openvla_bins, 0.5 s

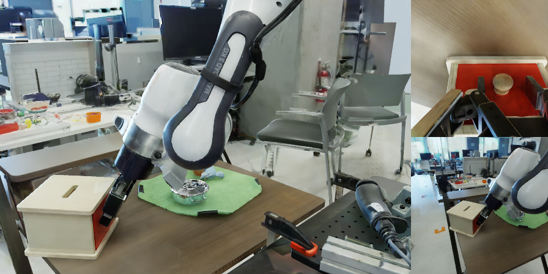R -200 161 762, -46 84 30, -6 30 -95, 52. Camera 448, 0 -95 -30

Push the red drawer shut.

152 89 114 126 128 128 254
